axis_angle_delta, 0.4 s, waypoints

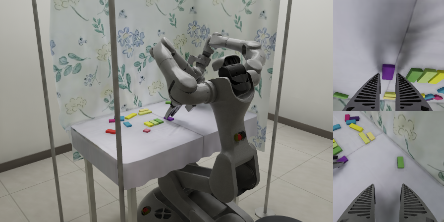R 604 -367 131, 28 32 -91, 76 -65 0, 70. L 504 -107 28, 58 8 -81, -14 99 0, 42. Camera -963 1163 765, 72 -61 -34, -65 -76 0

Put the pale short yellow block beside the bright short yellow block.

right position: 0.0 0.0 0.0; gripper: 7.1
left position: 0.0 0.0 1.4; rotation: 0.23 0.97 -0.07 0.2; gripper: 4.3
